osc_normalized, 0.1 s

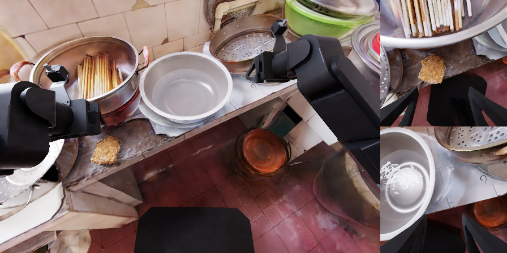R 597 -165 167, 48 30 -82, 23 -95 -21, 49. L 414 266 174, 34 -2 -94, 15 -99 7, 69. Base. Camera 217 26 520, 50 0 -86, 1 -100 0

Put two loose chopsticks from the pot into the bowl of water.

[0.000, 0.000, 0.000, 0.000, 0.000, 0.000, 0.00, -0.001, 0.039, 0.125, 0.002, 0.157, 0.010, -0.18, 0.000, 0.000, 0.000]
